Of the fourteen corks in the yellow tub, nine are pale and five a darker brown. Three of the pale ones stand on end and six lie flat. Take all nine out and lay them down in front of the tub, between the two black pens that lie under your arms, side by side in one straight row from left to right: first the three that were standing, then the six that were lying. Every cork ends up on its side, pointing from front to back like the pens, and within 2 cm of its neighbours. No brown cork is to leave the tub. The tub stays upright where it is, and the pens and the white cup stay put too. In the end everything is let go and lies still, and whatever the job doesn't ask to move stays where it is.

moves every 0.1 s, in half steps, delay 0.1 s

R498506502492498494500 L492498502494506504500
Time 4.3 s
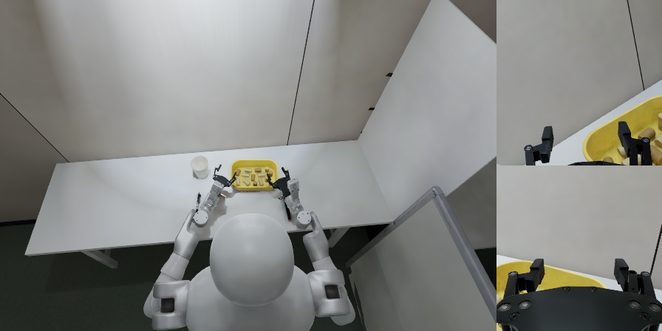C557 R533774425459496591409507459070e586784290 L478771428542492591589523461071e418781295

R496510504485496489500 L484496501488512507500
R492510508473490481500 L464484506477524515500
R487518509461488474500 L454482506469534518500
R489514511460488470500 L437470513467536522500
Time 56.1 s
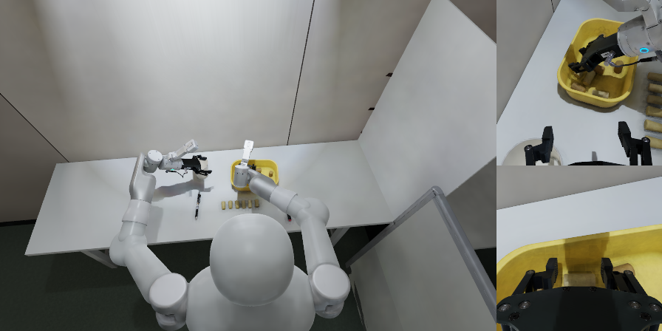C557 R501796449511572569401500517044e555737354 L455765429575558531538500407071e398737330

R500532498
R498536498496498500500
R498534498
R498528498
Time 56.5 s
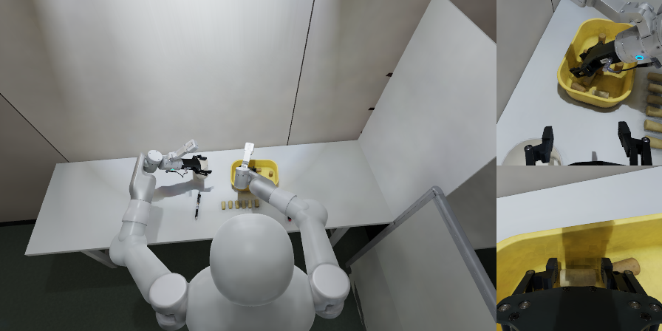C557 R502802449511573567401500517044e554739354 L455765429575558531538500407071e398737330

R496520498
R496516498
R496510500
R496506498
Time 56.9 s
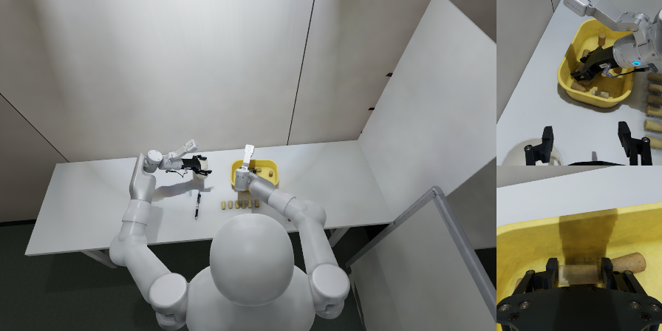C557 R502805449511573567401500516044e553740353 L455765429575558531538500407071e398737330

R496502500500500500460
R496502500500500500460
R496502498500498500462
R498502498500498500462
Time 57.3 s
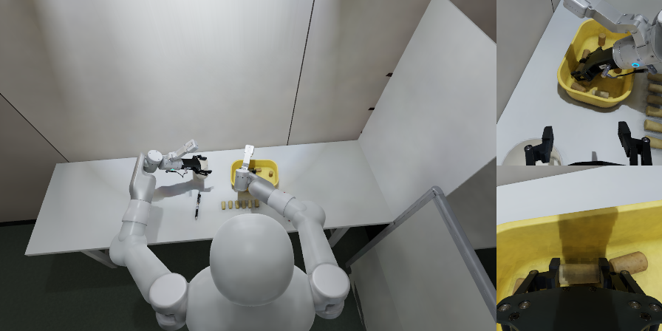C557 R502806449511573567401500517038e553740353 L455765429575558531538500407071e398737330

R500502500500500500462
hold
hold
hold
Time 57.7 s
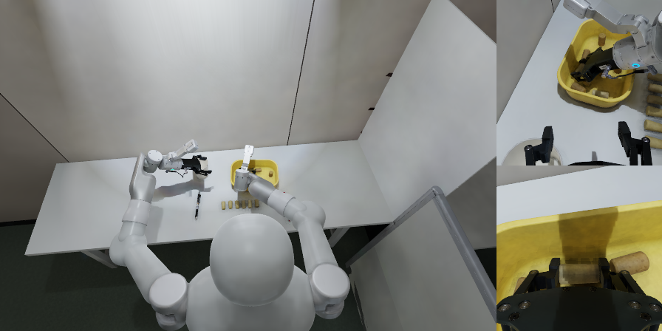C557 R501806449511573567401500516038e553740353 L455765429575558531538500407071e398737330

hold
R500480494502494498490
R503460490506488498490
R509446480514476501490
R514446471518464501490
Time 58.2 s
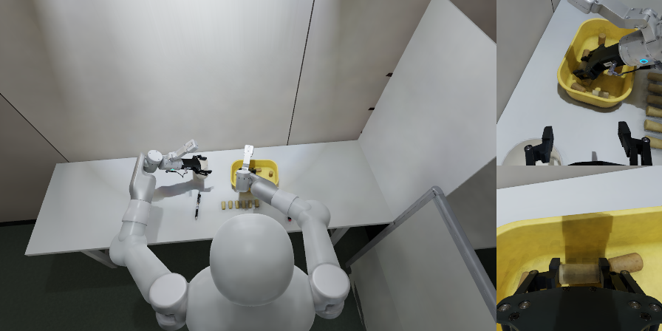C557 R502801447507571570400500510038e560739353 L455765429575558531538500407071e398737330

R518452455522452499490
R517454445524444499490
R526462433518440499490
R528464427516436497490
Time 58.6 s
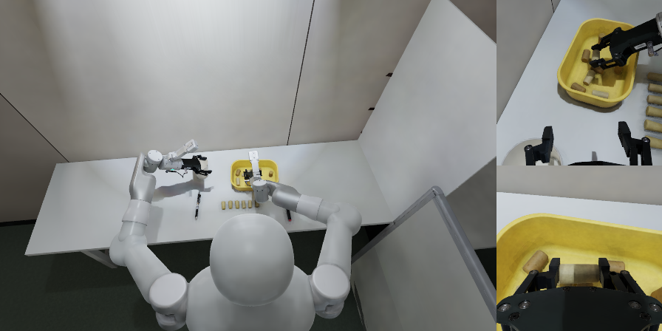C557 R505792437480559578403501474038e586735349 L455765429575558531538500407071e398737330

R530470432512440495490
R528478433506444494490e587468443
R525482443500448494490e567472450
R527486449498452494490
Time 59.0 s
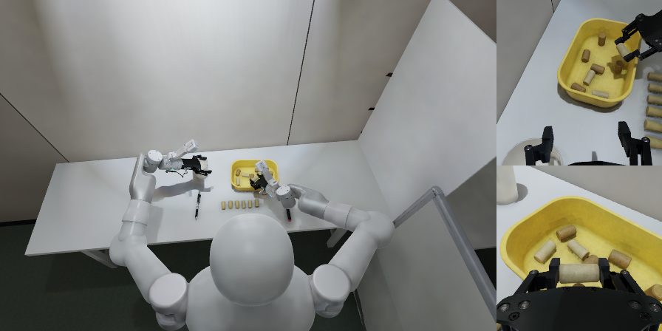C557 R509788423449556565424507435038e607728339 L455765429575558531538500407071e398737330

R522488455498452494490
R524494457496452492490
R524500461495454490490
R524504463493454490490
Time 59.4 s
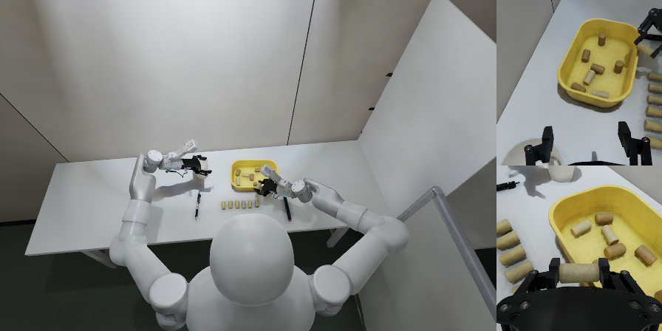C557 R513787412432561541454507412038e613723333 L455765429575558531538500407071e398737330

R522518463493448490490
R520530463493446488490
R518554467491452487490
R513568475493458490490e458528536
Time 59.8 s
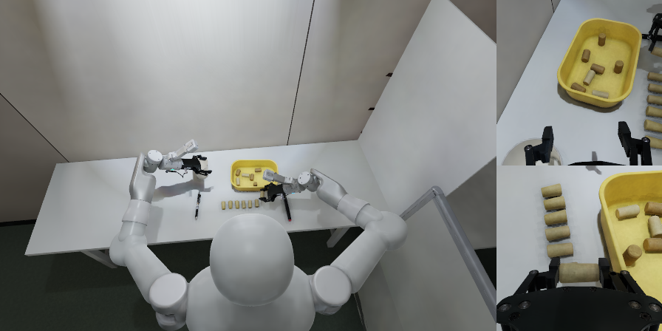C557 R517793402427568509491503400038e611720336 L455765429575558531538500407071e398737330

R509566484494476494490e469534522
R500550494498492498490
R500532500
R498522500
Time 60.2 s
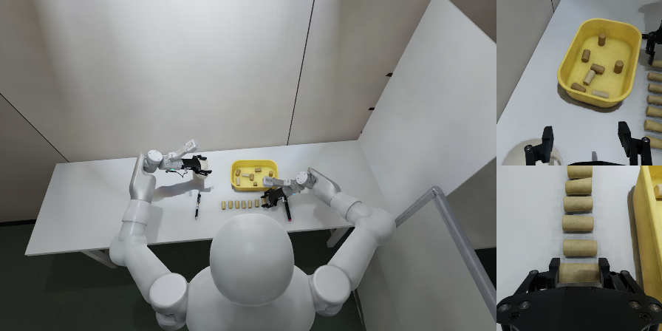C557 R519804399430571496506500400038e605725341 L455765429575558531538500407071e398737330

R500510500500498500514
R498504500500498500506
hold
hold
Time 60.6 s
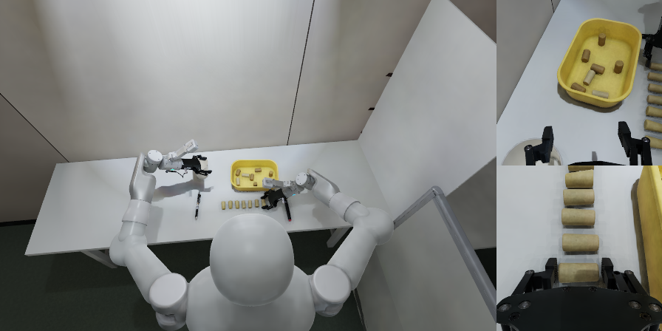C557 R519807399430571495507500400044e604726341 L455765429575558531538500407071e398737330

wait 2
R498472500
R498446502
R491410522504508504489
R482392537508516508489
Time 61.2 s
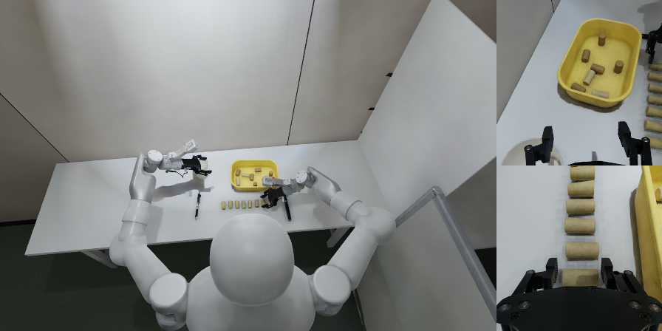C557 R518800400430571495506499400042e605724341 L455765429575558531538500407071e398737330

R460416576513526513493
R444452605515534515500
R436494613509532511500e444538537
R436516613504528504500e421544548
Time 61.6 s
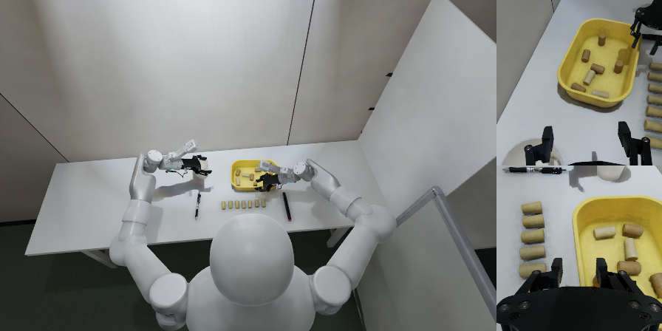C557 R510787417426565516486508401034e602722343 L455765429575558531538500407071e398737330

R438530603496520498500
R445534595492514496500
R464536568492510496500
R480538541494506496500
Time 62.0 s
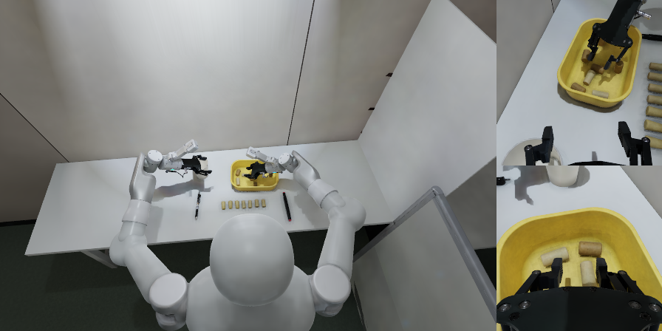C557 R498793436429566524474506404034e583728352 L455765429575558531538500407071e398737330

R495524520
R500508506
R504500502
hold
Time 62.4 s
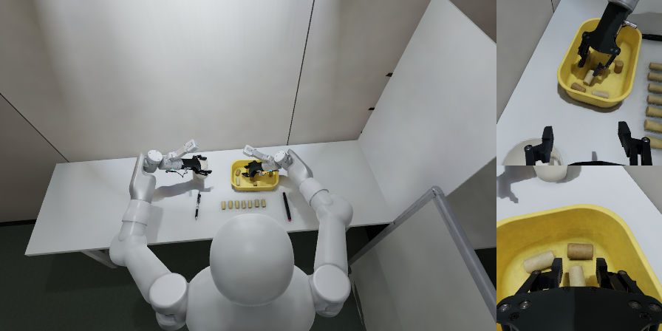C557 R496796440431568524472504404034e574730354 L455765429575558531538500407071e398737330

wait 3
R502510500
R502520500498502502500
R500532498
R496534498498502504500
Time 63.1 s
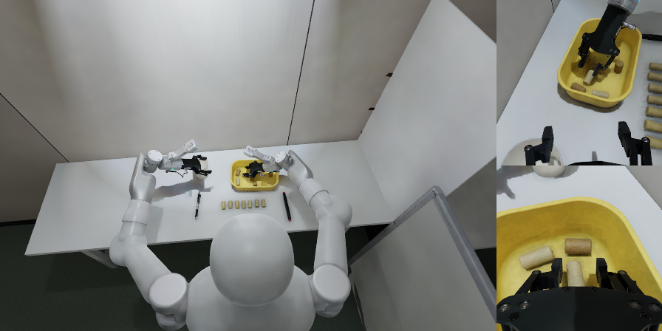C557 R497799441431568524471504404034e574732354 L455765429575558531538500407071e398737330

R496532498
R496528498
R494518498
R496514498
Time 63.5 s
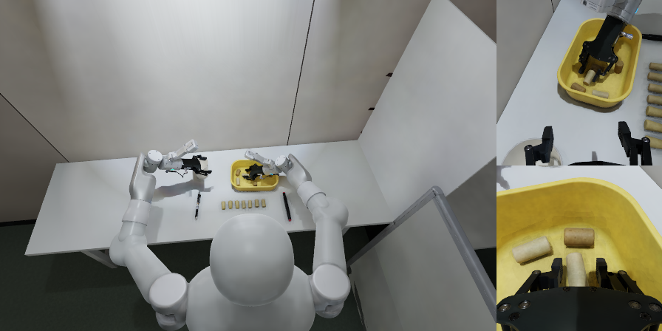C557 R497805440430567524470503405034e572735354 L455765429575558531538500407071e398737330

R498508498
R496506498
R496502500498500500466
R496502500498500500466
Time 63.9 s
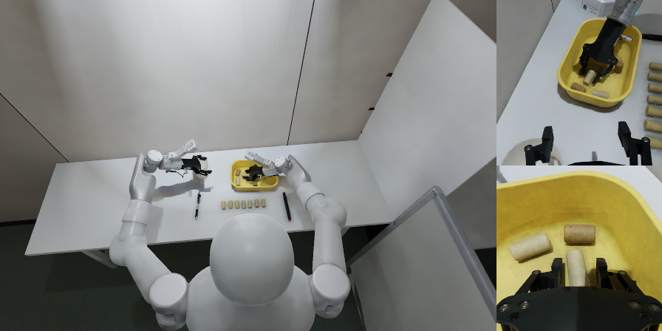C557 R497806440430567524470503405028e571736354 L455765429575558531538500407071e398737330

R498500500500500500478
R498500498500498500481
R500500500500500500481
R500500502500500500481
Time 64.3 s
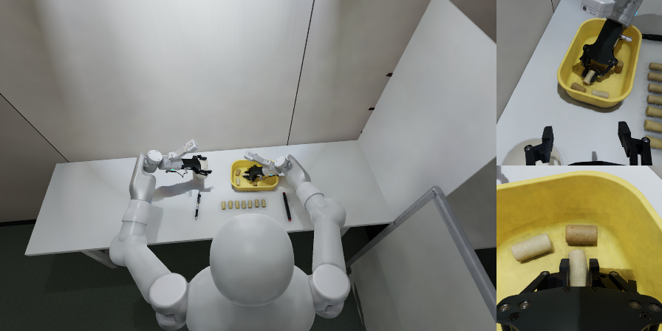C557 R497806440430567523470502404019e570736354 L455765429575558531538500407071e398737330

hold
hold
hold
hold
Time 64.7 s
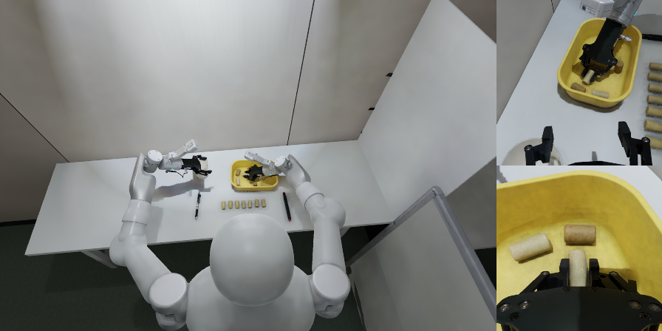C557 R497806440430567523470502404019e571736354 L455765429575558531538500407071e398737330

R502478494500504500490
R506456492500508500490
R515440485500516502490
R519440475500524502490
R526446461500530504490
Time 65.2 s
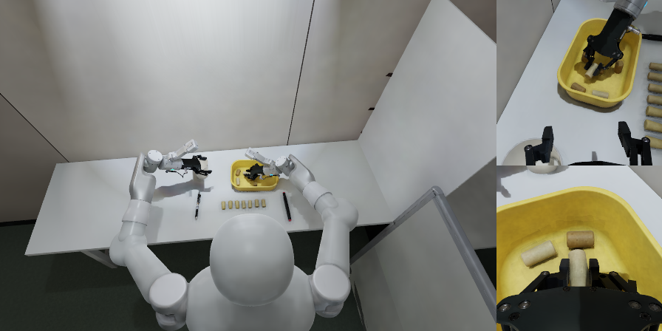C557 R499799438433568530461502408019e582732352 L455765429575558531538500407071e398737330

R528448455500534504490
R531458450498536504490
R531464448498536504490
R531474450498536502490
